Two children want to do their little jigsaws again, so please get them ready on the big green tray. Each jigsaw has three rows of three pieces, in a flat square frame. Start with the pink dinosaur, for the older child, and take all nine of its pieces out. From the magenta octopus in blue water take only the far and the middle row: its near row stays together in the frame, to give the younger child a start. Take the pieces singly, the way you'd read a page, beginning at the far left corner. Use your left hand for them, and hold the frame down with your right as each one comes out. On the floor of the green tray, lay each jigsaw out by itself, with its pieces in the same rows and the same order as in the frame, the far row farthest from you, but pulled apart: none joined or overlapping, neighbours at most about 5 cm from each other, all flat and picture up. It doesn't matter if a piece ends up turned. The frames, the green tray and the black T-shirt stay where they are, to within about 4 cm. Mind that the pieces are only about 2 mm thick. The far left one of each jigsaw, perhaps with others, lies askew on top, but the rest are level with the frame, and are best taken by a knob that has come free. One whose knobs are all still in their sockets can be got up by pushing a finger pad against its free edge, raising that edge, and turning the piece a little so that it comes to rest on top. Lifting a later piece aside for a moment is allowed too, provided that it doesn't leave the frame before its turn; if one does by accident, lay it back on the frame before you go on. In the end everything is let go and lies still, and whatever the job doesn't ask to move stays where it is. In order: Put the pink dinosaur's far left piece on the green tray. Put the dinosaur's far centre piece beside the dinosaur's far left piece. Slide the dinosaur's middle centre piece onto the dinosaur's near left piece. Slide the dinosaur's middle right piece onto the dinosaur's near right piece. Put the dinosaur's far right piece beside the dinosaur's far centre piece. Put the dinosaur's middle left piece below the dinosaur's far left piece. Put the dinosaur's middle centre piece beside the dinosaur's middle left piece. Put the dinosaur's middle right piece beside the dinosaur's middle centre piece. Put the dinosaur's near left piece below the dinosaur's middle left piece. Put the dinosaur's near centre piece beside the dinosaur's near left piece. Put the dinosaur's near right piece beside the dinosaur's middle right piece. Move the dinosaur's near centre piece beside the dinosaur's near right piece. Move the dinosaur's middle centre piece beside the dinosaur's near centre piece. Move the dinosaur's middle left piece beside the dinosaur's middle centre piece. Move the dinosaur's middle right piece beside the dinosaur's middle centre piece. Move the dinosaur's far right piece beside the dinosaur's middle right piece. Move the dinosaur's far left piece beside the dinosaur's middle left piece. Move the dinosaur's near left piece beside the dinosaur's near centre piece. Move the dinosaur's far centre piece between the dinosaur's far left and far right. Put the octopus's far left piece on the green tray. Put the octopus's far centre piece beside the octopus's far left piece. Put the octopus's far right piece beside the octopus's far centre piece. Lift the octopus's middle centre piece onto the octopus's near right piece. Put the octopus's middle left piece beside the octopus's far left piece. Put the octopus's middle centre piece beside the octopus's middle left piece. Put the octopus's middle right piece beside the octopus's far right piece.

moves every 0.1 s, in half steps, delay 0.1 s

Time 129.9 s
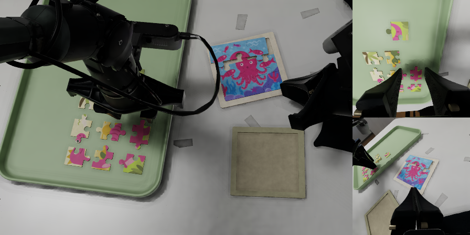C567 R515664325429558540566537565000 L458666318497600498598503482044

hold
hold
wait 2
L504506496500500500471
L506514494500500500471
L506518492500500500485
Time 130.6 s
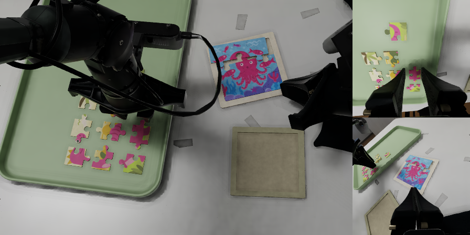C567 R515664325429558540566537565000 L459666318497600499598503482017

L503522490
L500528490
L498530492
L496530490496498504500
L493528488494498504500
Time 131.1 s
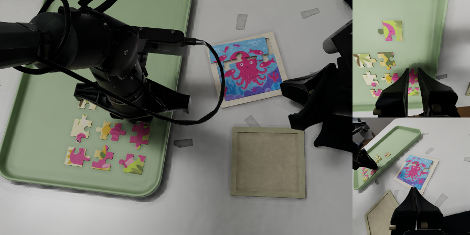C567 R515664325429558540566537565000 L460670317498600500598502482016

L491522488494500504500
L492516490494500504500
L492514492494500504490
L492514492496500504490
L492514492
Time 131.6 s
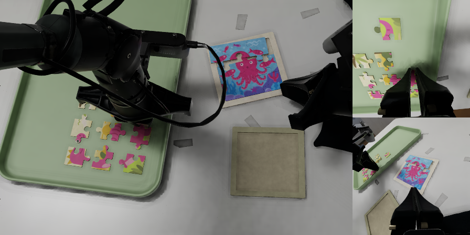C567 R515664325429558540566537565000 L460671317498600500598502482006

L492514492494500504500
L492514492
L492512492
L494502496498500502506
L496492500
L496482500
L496472500
L498474502
L500478508
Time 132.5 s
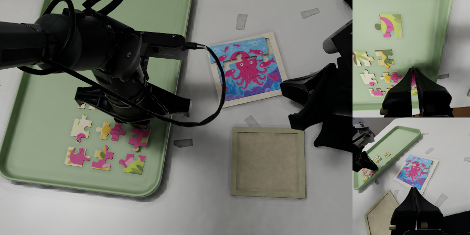C567 R515664325429558540566537565000 L459669316496600498598503482006

L502484510
L502486510
L502486510
L502486508
L500488506
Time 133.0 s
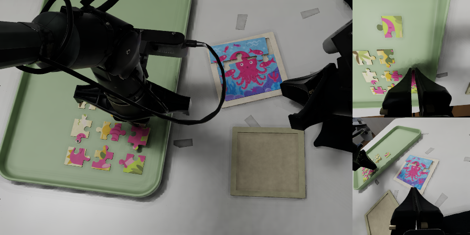C567 R515664325429558540566537565000 L459668316497600498598503482006

L500492504
L500496502
hold
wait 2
L495486510
L489472519
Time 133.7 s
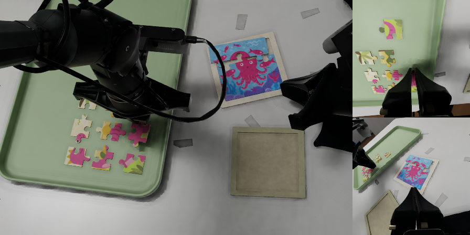C567 R515664325429558540566537565000 L460667317497600499598503482006

L474460545
L459456566
L442468591
L433484605
L437520597
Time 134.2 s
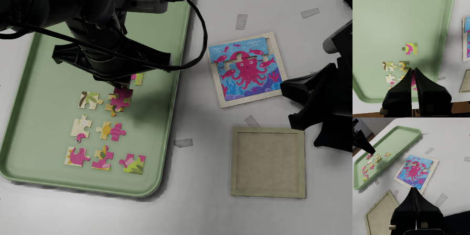C567 R515664325429558540566537565000 L451658334498600501599503484006

L446548581
L464558548
L481558523
L493546510
L498536506
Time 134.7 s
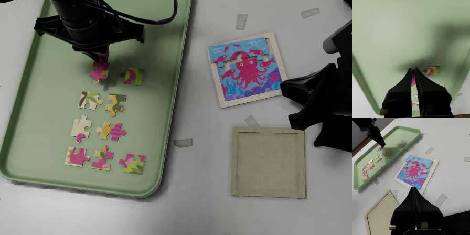C567 R515664325429558540566537565000 L443667343496600497599503484006

L502522508
L502514506
L502512504
L502512504
L502512504
L502512504
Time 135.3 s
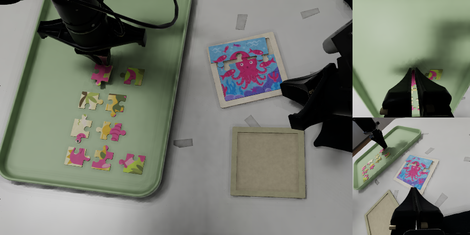C567 R515664325429558540566537565000 L443669344496600497598503483006

L502508502
L502504502
hold
hold
hold
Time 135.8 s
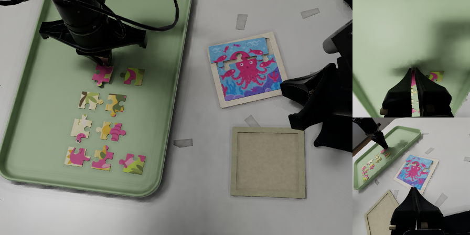C567 R515664325429558540566537565000 L443670344497600498598503482006

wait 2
L500500500502500498514
L500500500502500498509
hold
L500500494
L500500494
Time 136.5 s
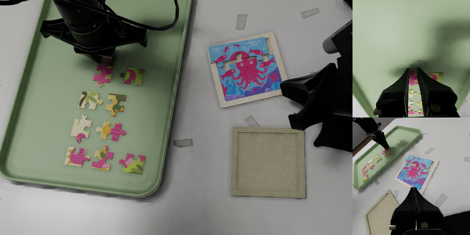C567 R515664325429558540566537565000 L444670345497600499598502482015

L500500494
hold
L500488498500482500500
L500476500500466500500
L503458488500436500500
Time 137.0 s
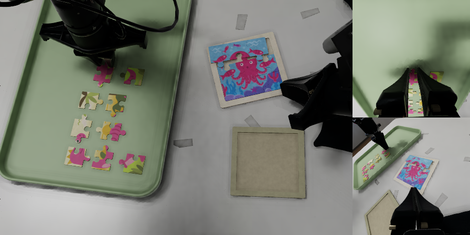C567 R515664325429558540566537565000 L444669344498600499599502488015

L507446478500414500500
L513450449498400500500
L522458425496396500500
L529480408494396502500
L531496406492396504500
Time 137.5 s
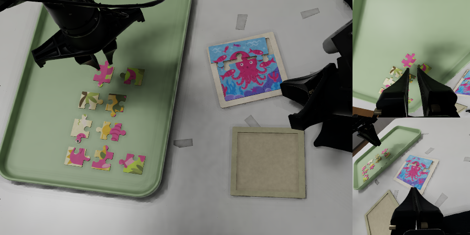C567 R515664325429558540566537565000 L447660334497600498585503552015

L529514408492396506500
L528524413494398508500
L524528429496410508500
L521530443498420508500
L514526461502446504500
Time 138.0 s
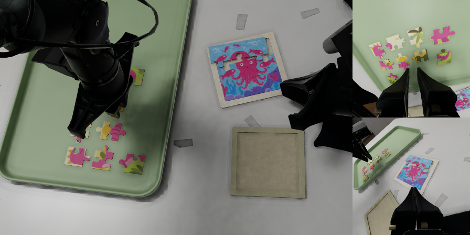C567 R515664325429558540566537565000 L453664317495599491533510594015

L511522473506466500500
L505516486510484496500
L506510492512494495500
L506504496508498496500
L506502498
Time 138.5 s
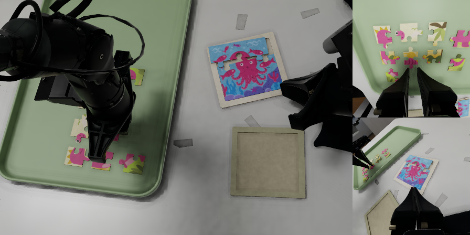C567 R515664325429558540566537565000 L454668313498600496519504598015

hold
hold
L502500496
L502500496
L502500496
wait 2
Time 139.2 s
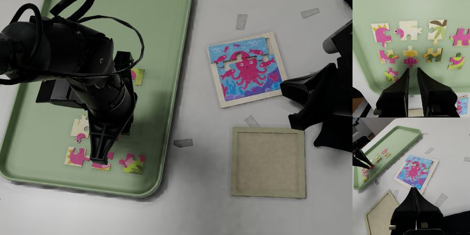C567 R515664325429558540566537565000 L454668313499600496519504598015

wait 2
L502504498
L504508496
L502510496
L502512496
L500516496
L500520496
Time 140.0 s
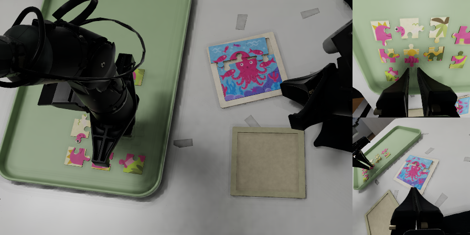C567 R515664325429558540566537565000 L455668313499600497519503598015

L498524494496500502500
L496524490494500504500
L496520492496498504500
L496514494
L496510496498500502491
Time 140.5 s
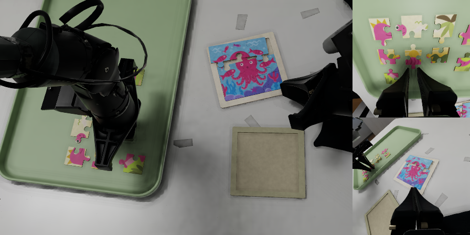C567 R515664325429558540566537565000 L455671312498600496518504598015

L496510496498502502491
L496510494
L496510494
L496510494
L496510494
L498498498498502502506
L500488502500500500500
L500478502
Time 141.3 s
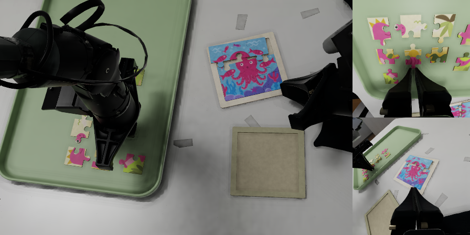C567 R515664325429558540566537565000 L455671312498600497518503598006

L500470504
L500470504
L502474508
L505480512
L507482512
L507482512
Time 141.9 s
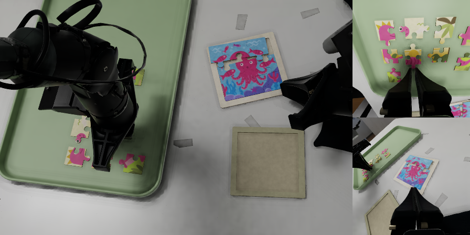C567 R515664325429558540566537565000 L454669311497600495518505598006

L507482514
L505484512
L502490508
L500496504
L500498502
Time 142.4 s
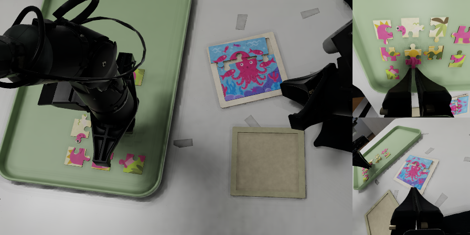C567 R515664325429558540566537565000 L455667313498600497518503598006

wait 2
L499486512
L497472526
L497460560
L494456586
L492470619
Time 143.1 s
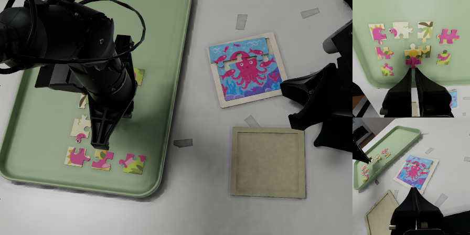C567 R515664325429558540566537565000 L456660322499600499518501598006

L489490635
L488522627496504502500
L489544611496504502500
L493556568494502500500
L496558538
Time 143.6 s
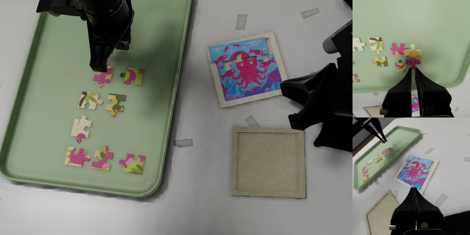C567 R515664325429558540566537565000 L453663348499600499519501598006

L499548512
L500538504
L502524504
L504514504
L504510504
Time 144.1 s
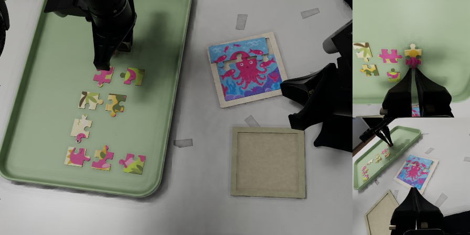C567 R515664325429558540566537565000 L453669349498600495519505598006

L504508504
L504508504
L504510506
L504508504
L502506502
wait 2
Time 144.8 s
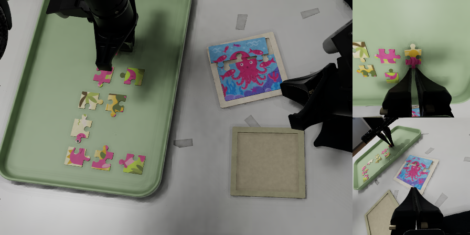C567 R515664325429558540566537565000 L453670349498600496519504598006

hold
hold
L500500500500502500514
L500500500500502500509
hold
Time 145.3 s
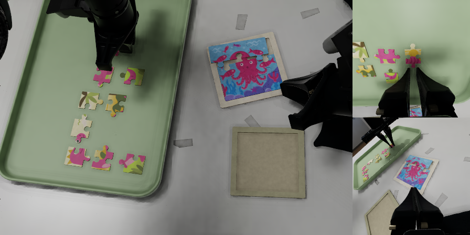C567 R515664325429558540566537565000 L453670349499600496520504598016

hold
hold
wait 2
L500488498500516500500
L500476496500534500500
L495456476500564500530
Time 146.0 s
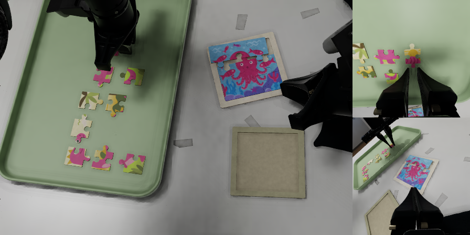C567 R515664325429558540566537565000 L453669349498600496527504596015

L488438461502584500530
L478442425500598502515
L473458399498602502500
L472478385494604502500
L474492385494606502500
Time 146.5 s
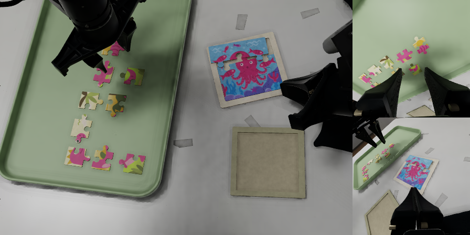C567 R515664325429558540566537565000 L448660335497600496579505561044

L478506387494606500500
L480516389494606500500
L487522405496594498500
L492526418496582498500
L495524444502558498500
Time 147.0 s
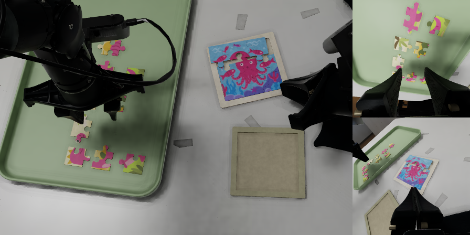C567 R515664325429558540566537565000 L444663313495600492600504496044

L500520464508538498500
L501514480512520495500
L503510488514510495500
L502504494510506498500
L502500496506504500500
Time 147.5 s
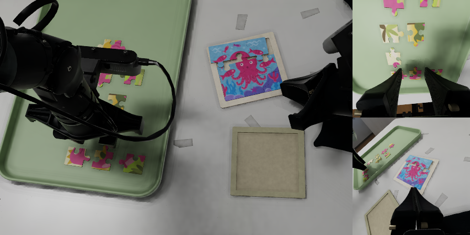C567 R515664325429558540566537565000 L444667308497600497598502482044

L500496496
L500496494
L500498494
L498498494
L498498496
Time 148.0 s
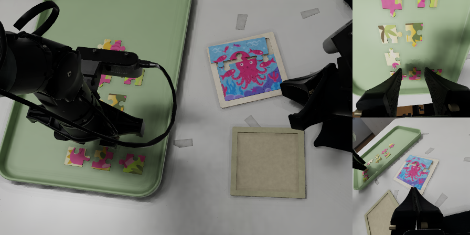C567 R515664325429558540566537565000 L444667308497600498598502480044

hold
hold
hold
hold
L504506498500500500471
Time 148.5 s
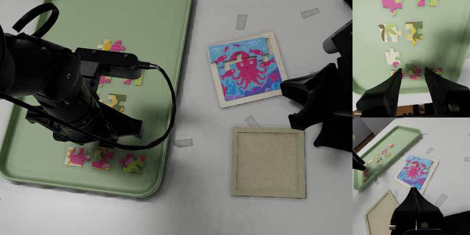C567 R515664325429558540566537565000 L444666308497600499598503480044

L506512494500500500471
L508516494500500500485
L506520494
L502524494
L500526494
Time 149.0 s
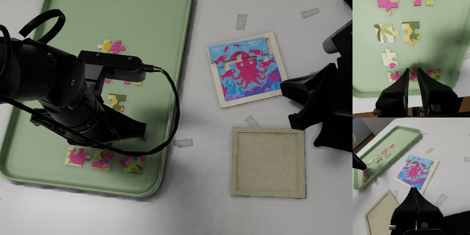C567 R515664325429558540566537565000 L445668308498600500598502480016

L496524492494500502500
L495524488492500502500
L496518490494500502500
L496512494
L496512494496500502490
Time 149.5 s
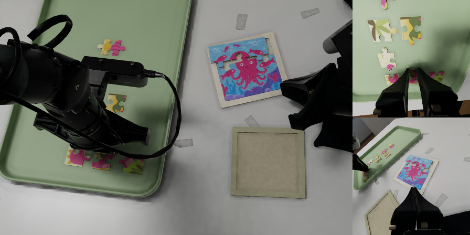C567 R515664325429558540566537565000 L445671307497600499598503480016

L496512494496500502490
L496512492
L496510492
L496510492
L496508492
L498498498498500500506
L500488502500500500500
L500478500
L500470502
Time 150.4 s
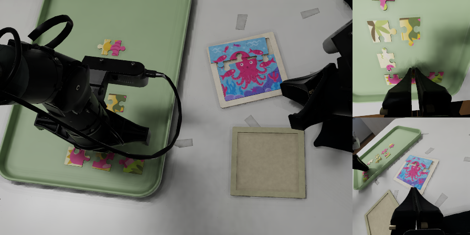C567 R515664325429558540566537565000 L445670307497600499598503480006

L500472504
L502480506
L502486508
L502486508
L504486510
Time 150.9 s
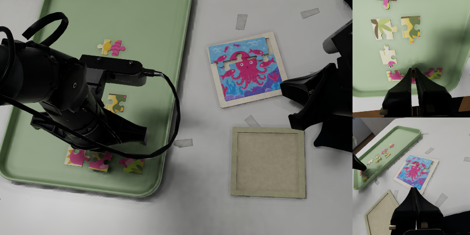C567 R515664325429558540566537565000 L445668306497600499598503480006

L502488508
L502490506
L502494504
L500496504
L500500502
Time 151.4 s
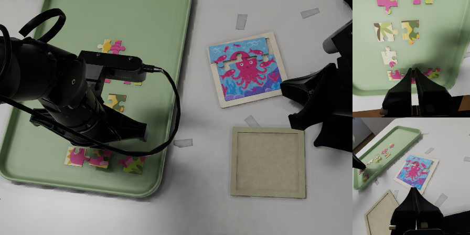C567 R515664325429558540566537565000 L445667307497600500598503480006

hold
hold
L497488514
L493474528
L485464563
L478460587500498500500
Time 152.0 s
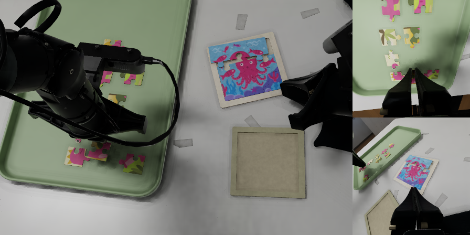C567 R515664325429558540566537565000 L444663312497600500598503480006

L472466618
L465478632
L463498640
L463510642494500500500
L468532626494498498500
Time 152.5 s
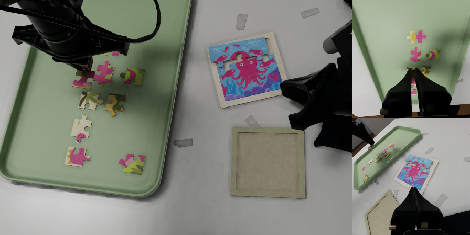C567 R515664325429558540566537565000 L438658343497600502598503481006

L471546610494498498500
L482552571494498498500
L490552541
L499544516
L502536504
